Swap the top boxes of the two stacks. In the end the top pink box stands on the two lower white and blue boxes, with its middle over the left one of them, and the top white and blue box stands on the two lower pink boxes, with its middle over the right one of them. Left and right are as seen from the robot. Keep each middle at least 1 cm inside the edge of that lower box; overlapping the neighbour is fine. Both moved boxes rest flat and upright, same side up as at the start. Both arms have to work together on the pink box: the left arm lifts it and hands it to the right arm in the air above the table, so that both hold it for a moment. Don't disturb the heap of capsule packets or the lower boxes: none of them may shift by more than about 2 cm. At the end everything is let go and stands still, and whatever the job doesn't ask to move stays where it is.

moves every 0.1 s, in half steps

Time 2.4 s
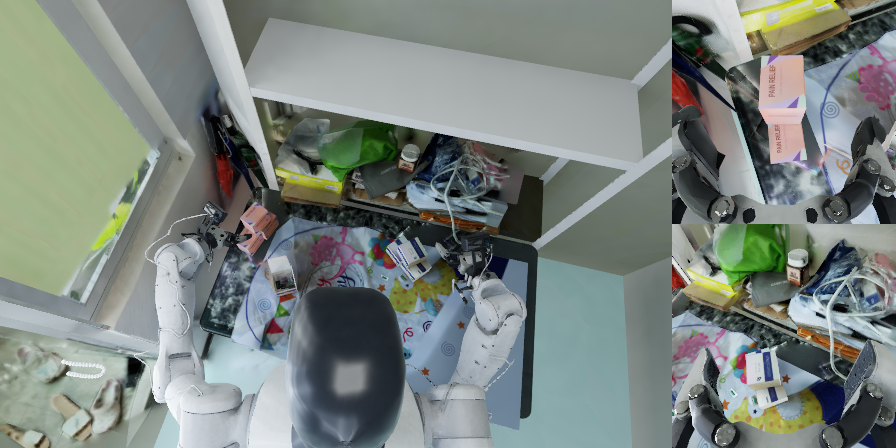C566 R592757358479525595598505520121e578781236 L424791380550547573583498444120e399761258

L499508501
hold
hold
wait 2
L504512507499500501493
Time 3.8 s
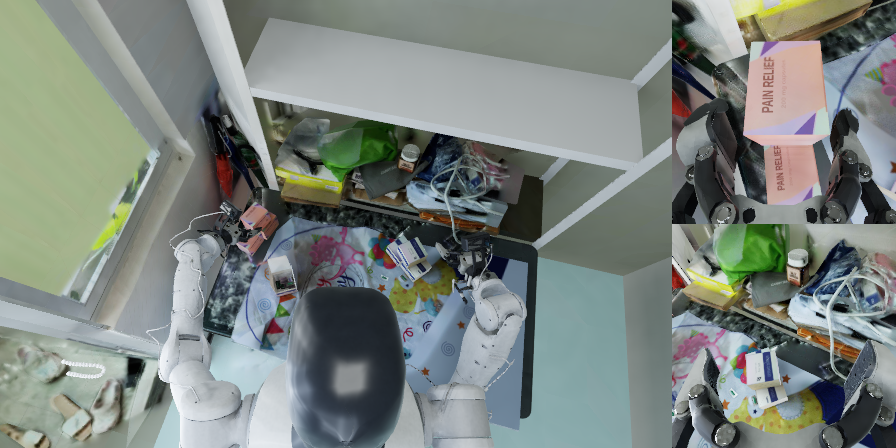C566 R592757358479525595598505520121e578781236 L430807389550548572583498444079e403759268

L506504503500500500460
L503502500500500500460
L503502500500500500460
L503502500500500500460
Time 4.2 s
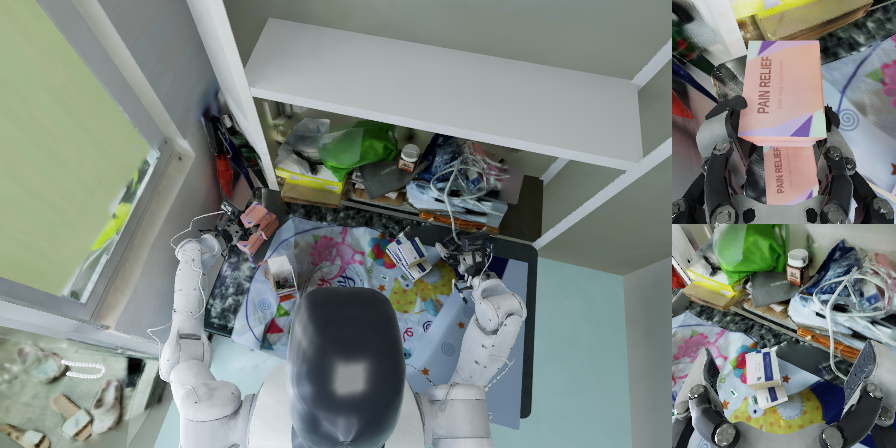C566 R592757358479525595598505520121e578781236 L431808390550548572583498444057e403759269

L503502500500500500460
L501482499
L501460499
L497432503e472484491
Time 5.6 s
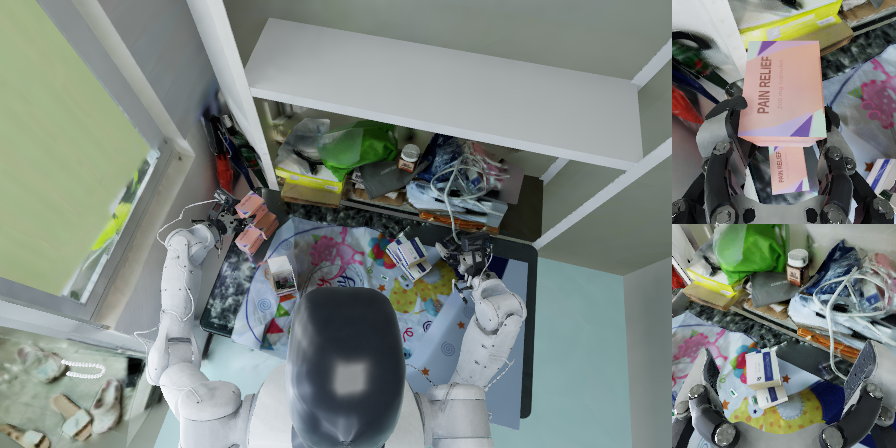C566 R592757358479525595598505520121e578781236 L431788389550548572583498444057e397755267

hold
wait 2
R483504500500492500500 L516498493500506500490
R465510501500484500500 L531498486500512500490
R448516503499476499500 L550496477500520500490
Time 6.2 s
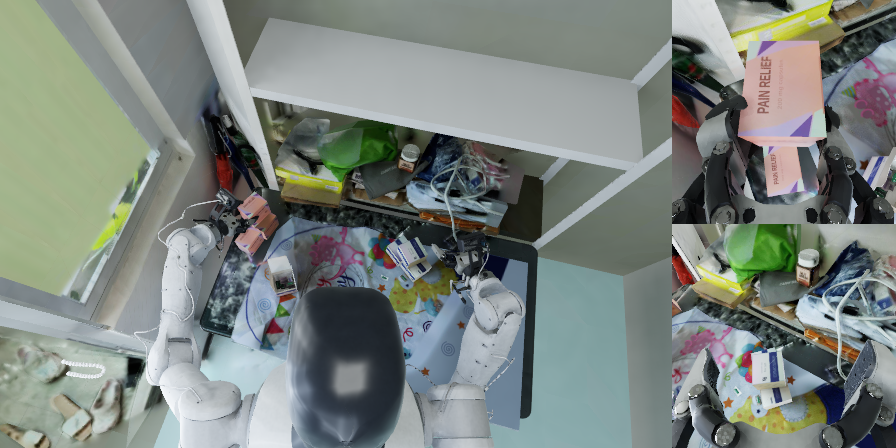C566 R587758358472525593596505528121e579781237 L435787387554548569579498439057e397755267

R436518503500470497500 L561496471500524500490
R433520503500468497500 L563494470500524500490
R433520503499468499500 L566492470500524500490e489486505
R433518503499470499495 L567492471500524500490e486482508
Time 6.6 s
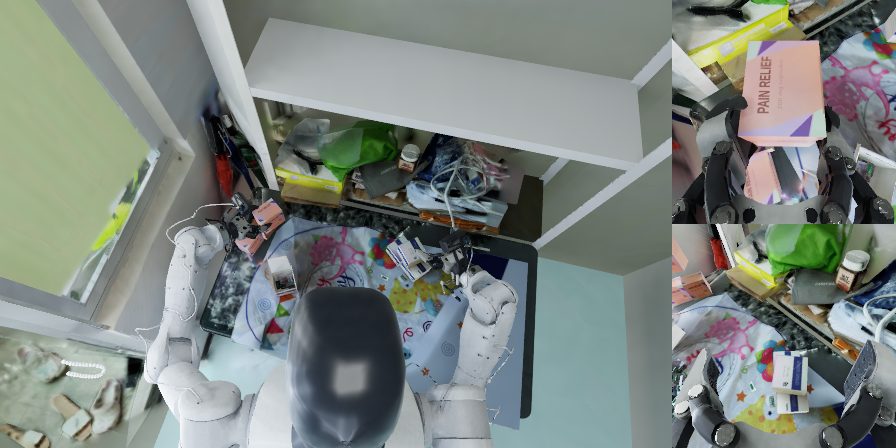C566 R573762360452526584587503549120e583780239 L447786380565548559568498427057e396754267

R433518503499470496495 L563494470500526503490
R431520503500468497495 L564494468501526501490
R431518503500468497500 L566492470500524500490
R432518502499468499500e541482527 L568494470500524500490
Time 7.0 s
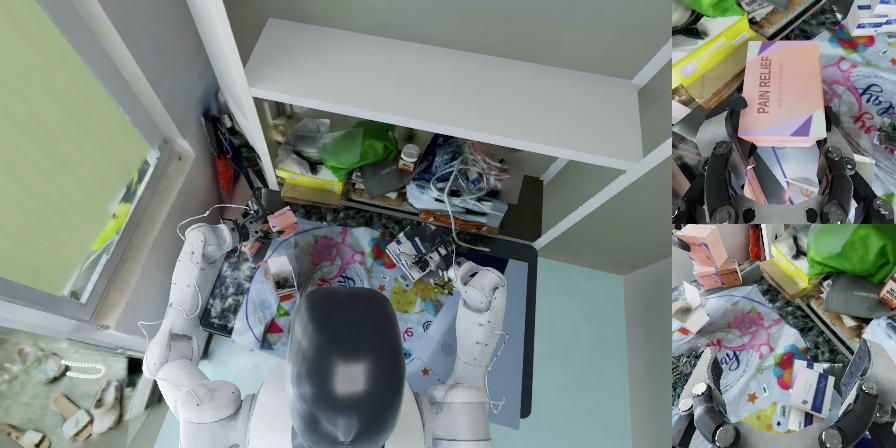C566 R557765361434526571574502568115e586778244 L459785373574549547554498416057e396753269

R433518503499468499500e546478530 L566492470501526499490e495480521
R435522502499468496500 L566492470500526500490e493474524
R432520502499468496500 L558496471500524503490
R433518503500468497495 L563494470500524500490
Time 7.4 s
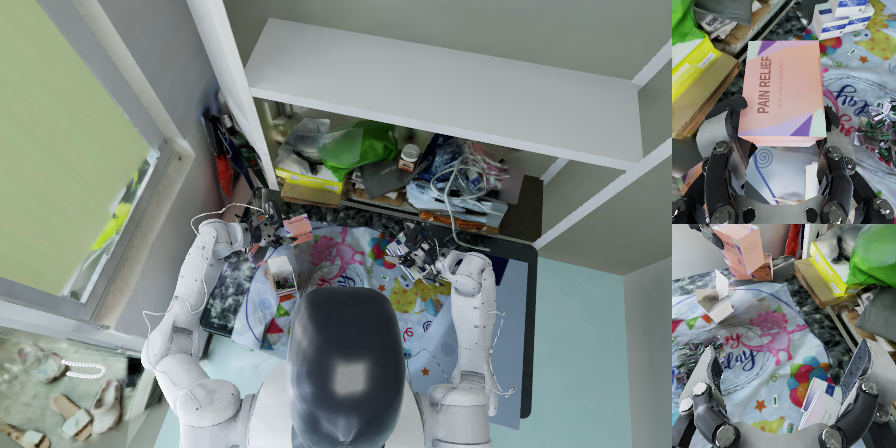C566 R542769362420528553556501583114e592774252 L472783366581548533539498408057e396749274

R433518503500468497495e525474551 L567494468500526500490
R433518503499470499500e526470556 L566494470500526500490e497466534
R435520502499468496500 L564492471500524500490
R433518503499468496500 L557496470500524503490
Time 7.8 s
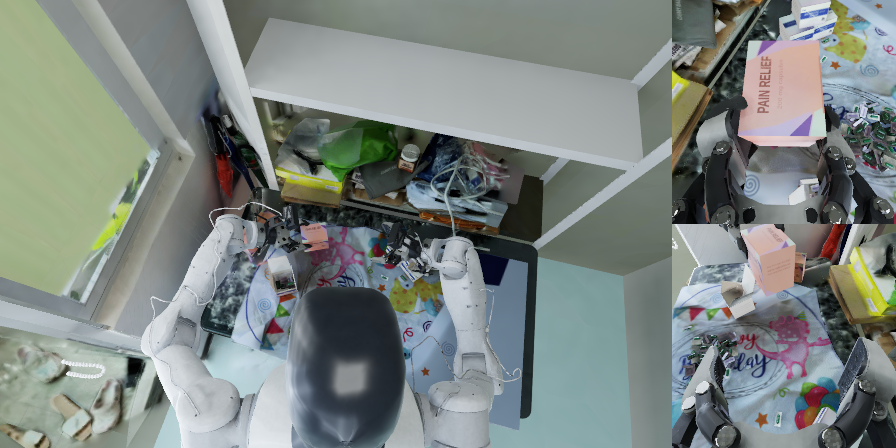C566 R529773363412530536538500593110e595770262 L483782359585548520524498403057e397745279

R435514505500470497500 L558494468501524501490e499444542
R463514502500482497500e550438549 L534500481500516503490
R475520502499484493495 L523500489500512503490
R467516501499482496495 L527498488500510500490
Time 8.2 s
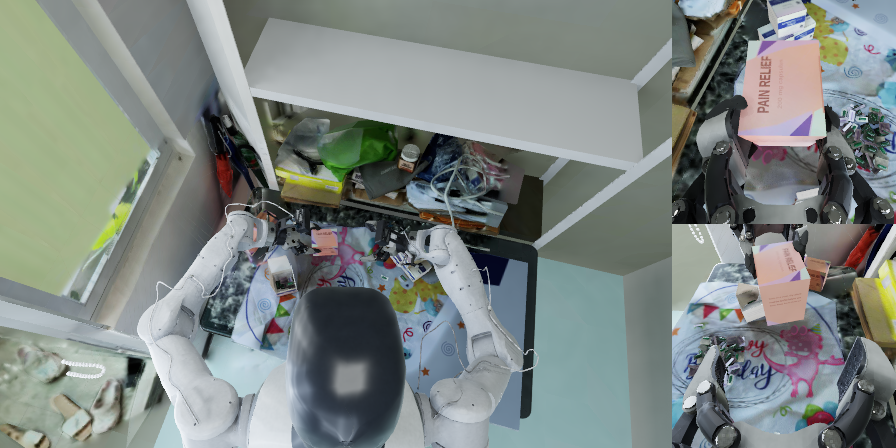C566 R516775363406529520521501598107e603757274 L491781354587548509511498401057e397737286

R469514502500482494500 L530498485501512501490
R480512503500488494500 L521498488500510500490e505476520
R484510504501490496500 L510500496
R484508501501490499500
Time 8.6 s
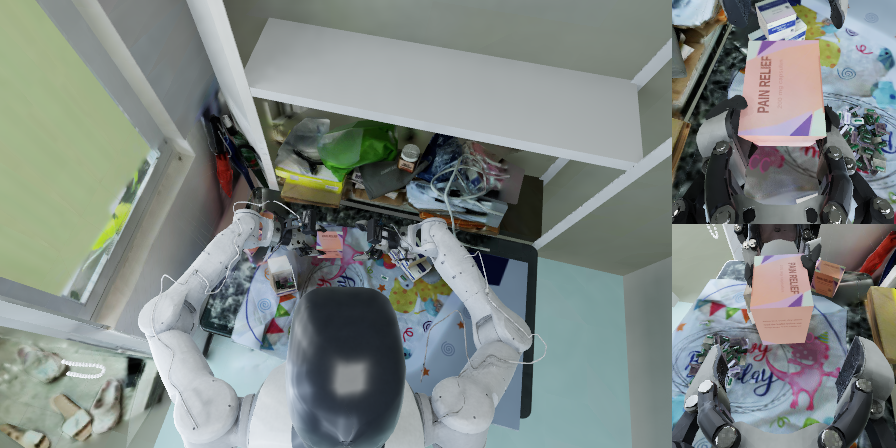C566 R510776363405530511512501599106e605747283 L494781353587548504506498400057e398733289

R489508503501492496500
R490506501501494496500 Le496478507
R487504501500494497500 Le494474508
R486506500499492499500e492464530 L496502501
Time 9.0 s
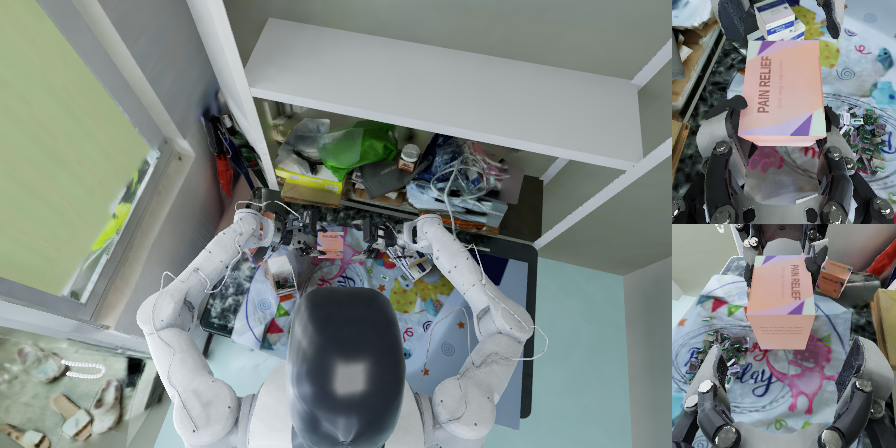C566 R508778364405531507507501600106e604741288 L495781352587548504505498400057e398731290

R487506501500492500500
R493506501
Le496484504
Le496484504
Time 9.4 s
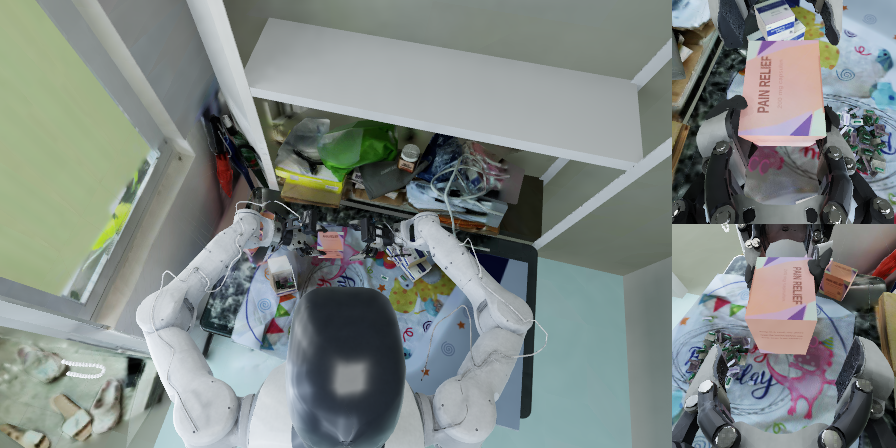C566 R506778364405531504504500600106e603737291 L495781352588548504505498400057e398730290

hold
hold
hold
R489504500500500500493
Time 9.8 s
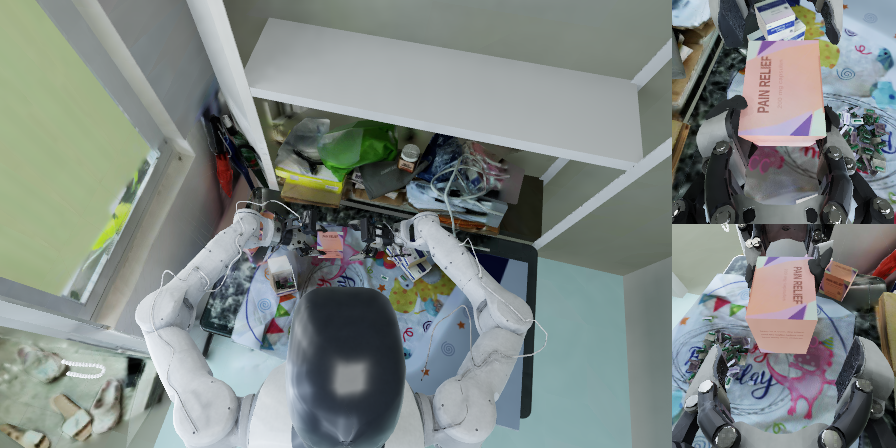C566 R506778364405531504504500600104e603737291 L495781352588548504506498400057e398729290

R480508500500500500493
R472512497499500499487
R475514497499500499491e490492513
R476510495500500500495e491488511
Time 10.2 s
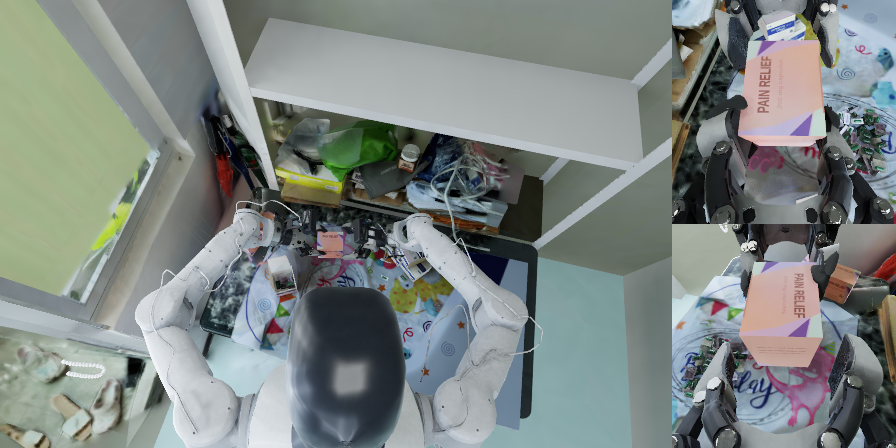C566 R501780364405532504505500600091e601737293 L495781352588548504506498400057e398729290

R484508498
R486504497500500500492
R484504498500500500492
R486506497500500500495
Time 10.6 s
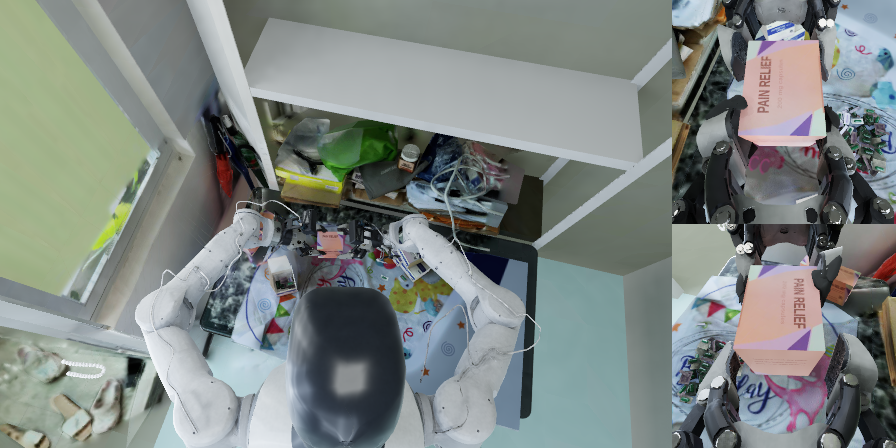C566 R498781364405532505505500600084e600736294 L495781352588548504506498400057e398729290

R486508497e493488510
R486508497e493484513
R492504497
R497500500499500501460
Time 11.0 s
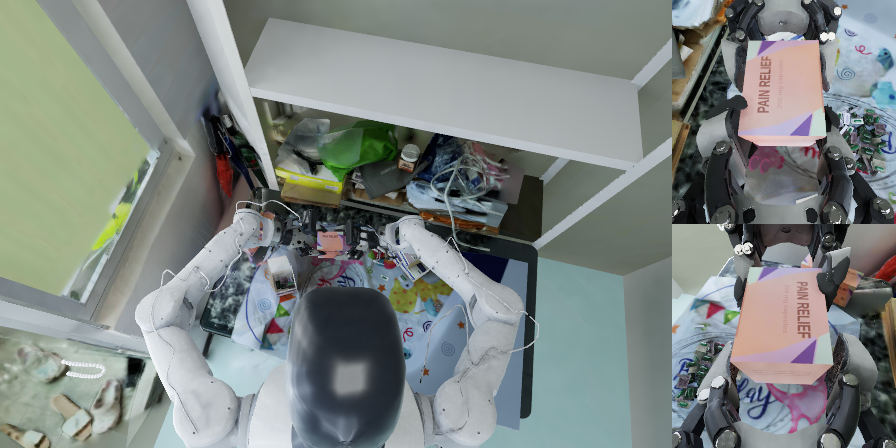C566 R496782363405532505505500600077e598735295 L495781352588548504506498400057e398729290

R500500500499500501460
R500500500500500500460
R500500500500500500460
R500500500500500500460
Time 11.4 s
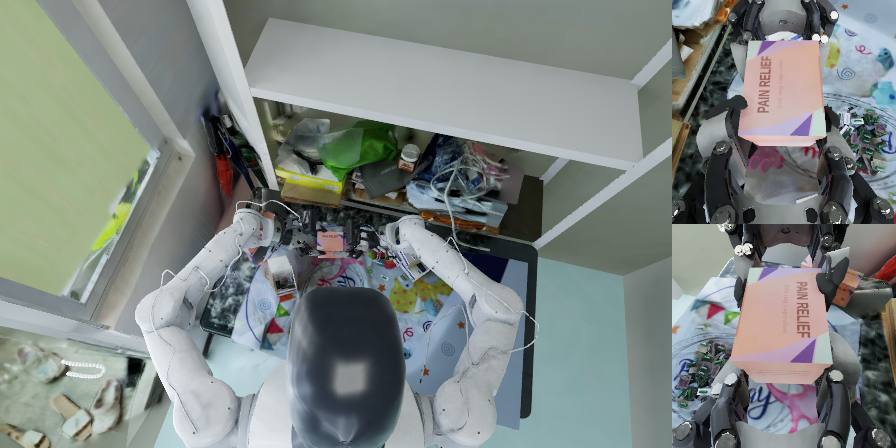C566 R496782363405532505505500600059e598735296 L495781352588548504506498400057e398729290

R500500500500500500460
hold
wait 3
L501500499500500500532
L501500499500500500532
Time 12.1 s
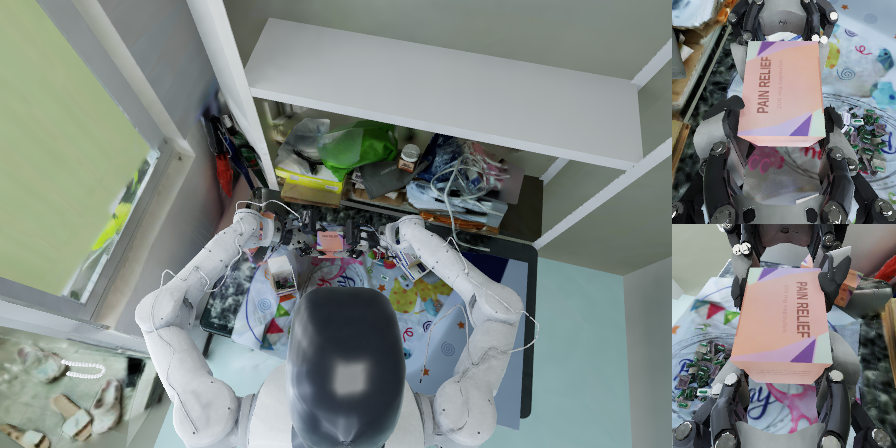C566 R496782363405532505505500600059e598735296 L495781352588548504506498400071e398729290

L500500500500500500526
L499502499500500500508
hold
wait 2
R516500499
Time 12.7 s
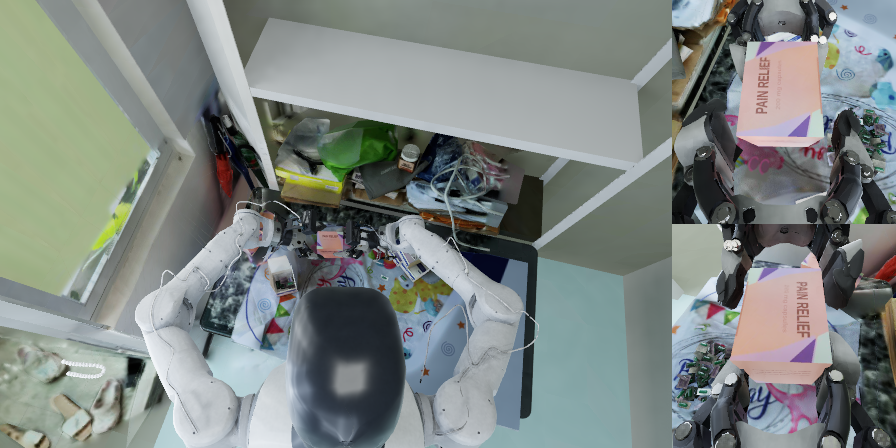C566 R496782363405532505505500600059e599735295 L495781352588548504506498400088e398729290

R534500501
R557500504
R568500504500504500490 Le497480506
R573500504500510500490 L513504502501496501500e501480510
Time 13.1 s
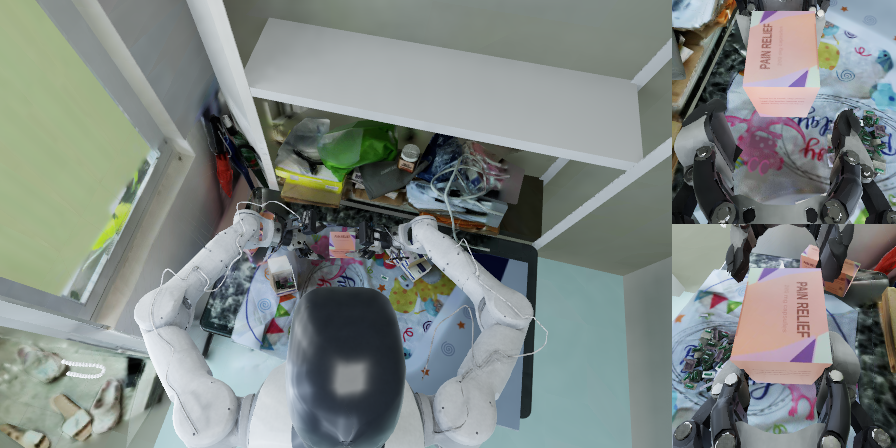C566 R507783363405532506506500600059e604733292 L495781352588548505507498400088e398728291

R571500501500512500490e544480471 L524508502500494503500
R569500500500514500490e544478468 L544512496499494501505
R572502500500516500490 L554516495499492504505
R571500498500516500490 L558518494497492503506
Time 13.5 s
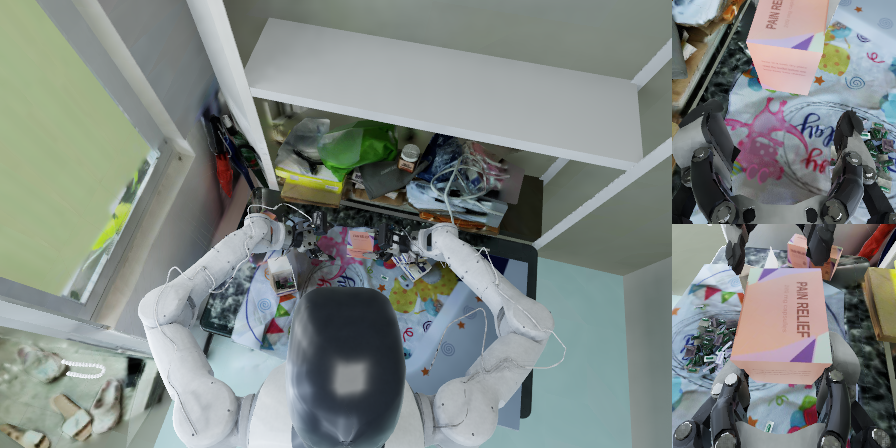C566 R522783363407532515516500599058e613730285 L503784353586550511513498401092e400728292

R572502497500516500490 L558518494499492501500
R572502497499516501490 L558518494499492501505
R571504498499518501490 L557518492499492501500
R571502498500518500490 L557518495500492503505
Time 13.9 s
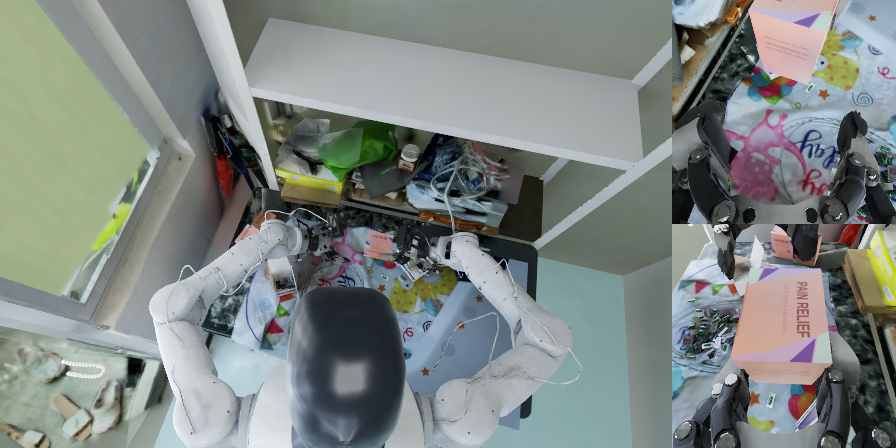C566 R537784363409532526528500596058e620728276 L515787354584552517520499402098e405731294

R569502497500516500490 L558518494499492504500
R571502498500518500490 L558518494497492503505
R571502498500518500490 L557518492499492501500
R572500497499516501490 L555520494499490501505
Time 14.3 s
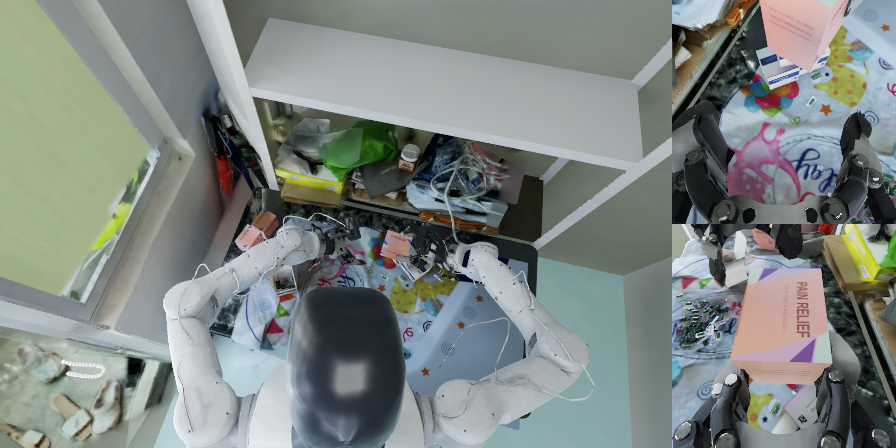C566 R552784362413532537539500592058e626726268 L526790354582553522528498404103e411733297

R572502500500516500490 L557520495499490501500
R572502500500518500490 L558520494499492504505
R572504497500518500490 L557520495499492504500
R572504497500518500490 L557518495499492501505e544526502
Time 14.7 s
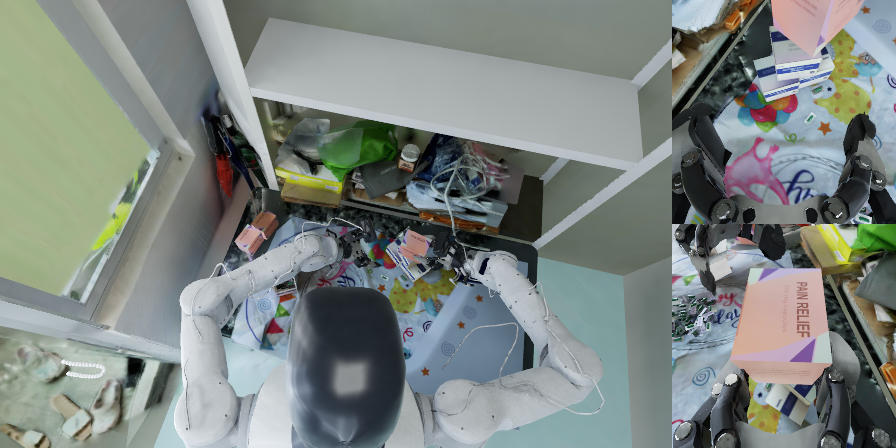C566 R567784361418532547549500587058e629724261 L538794354579555528534498406109e420737299

R572504497500518500490 L554520495500490503500e547528499
R572502497499518501490 L555518497499490501505
R571504498499516501490 L555516497499492501500
R547504499500510500490 L534512501
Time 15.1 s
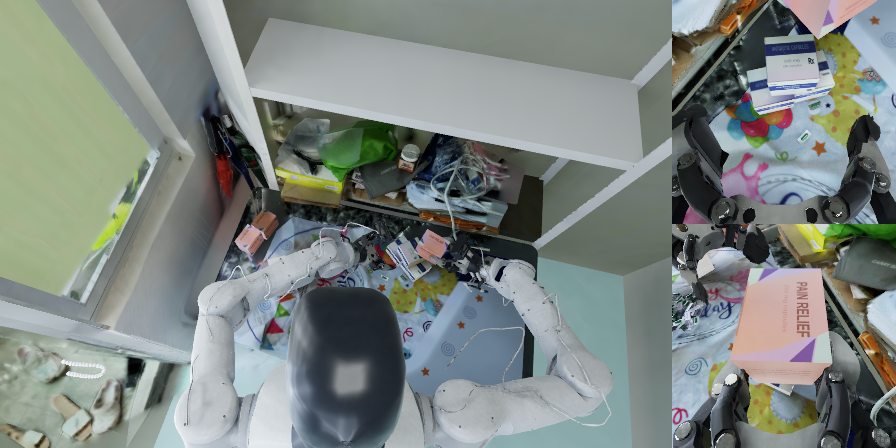C566 R581785361423532555558500581058e631722255 L548797354576557532540497409114e429741299

R540504498499510499490 L528510498500496503500
R540502498500510500490 L528512500501494504500
R542502498500510500490 L534512495501496501500
R533504499500508500490 L523510498
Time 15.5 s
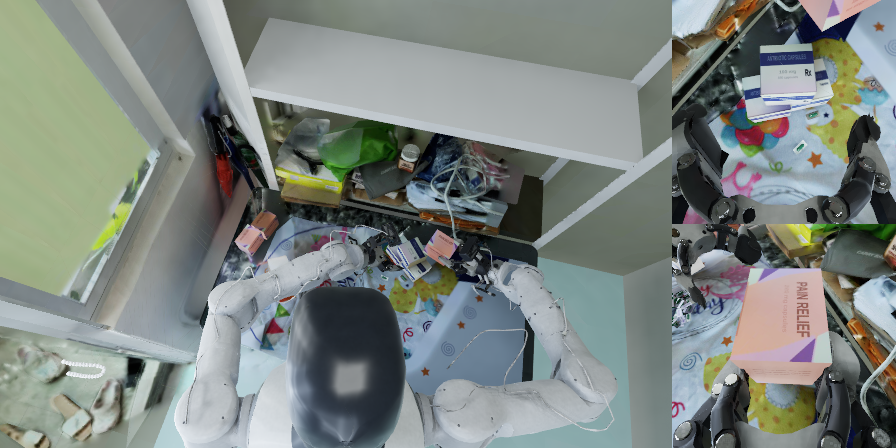C566 R587785360426532559562500578058e631721253 L553798354574558535544498410114e434742299

R527502499500506500490 L517510500501498501506
R524502499500506500490 L516506502501496501506
R523500500 L516506499
R520500500500506500490 L513506499
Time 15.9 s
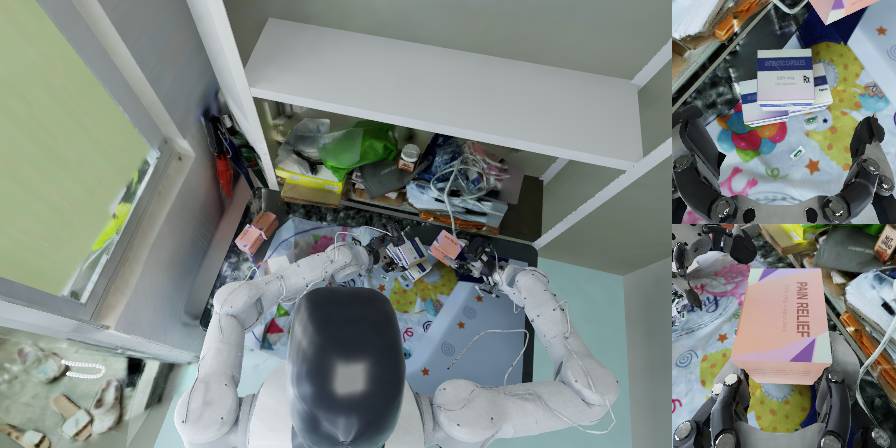C566 R592785360428532562565500576058e632720252 L557799354573558536546498411119e437743299

R520500500 L511506500501498501500
R518502499500504500490 L513506499
R517502500 L514506497
R513502499 L507506499
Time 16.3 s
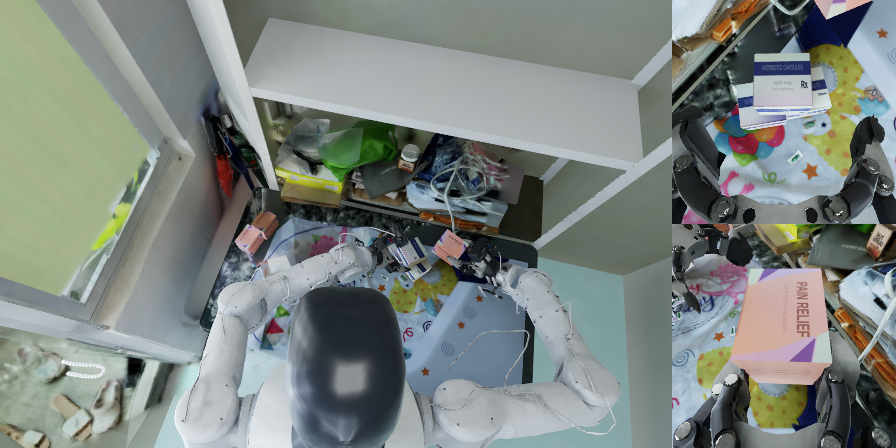C566 R595785360429531563567500574058e632720251 L559800354573558537547498412119e440743299

R507500499 L503504500
hold
hold
hold
hold
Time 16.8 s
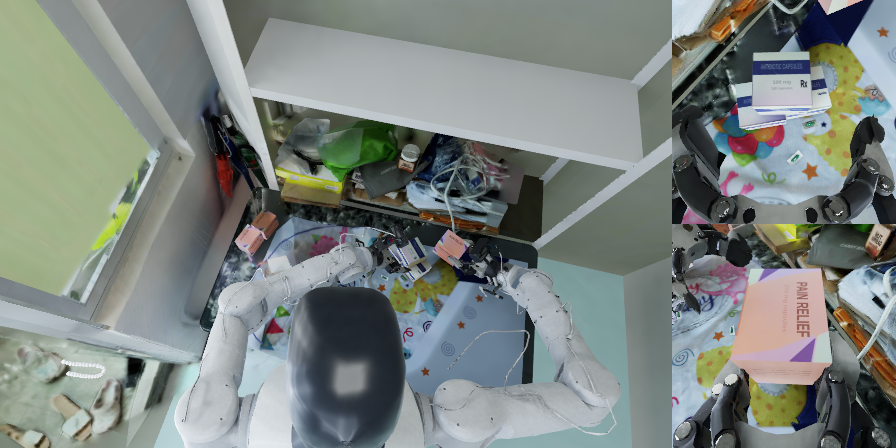C566 R596785360430531564567500574058e632720251 L559801354572558537547498412119e440743299

hold
hold
hold
hold
L507512504
